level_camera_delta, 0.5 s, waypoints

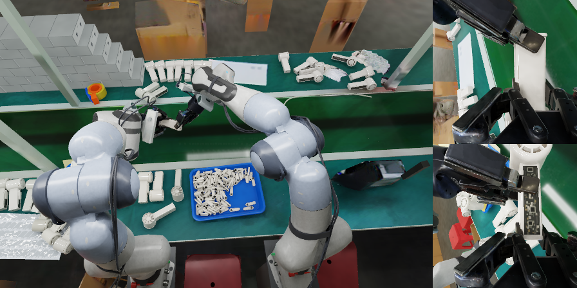R -178 961 678, -65 67 -36, 42 71 57, 26. L -230 971 705, 63 64 45, -24 70 -67, 36. Camera 1192, -1 86 52, 100 1 0

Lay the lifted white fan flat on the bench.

R500501500500500499474 L504495495500501500520
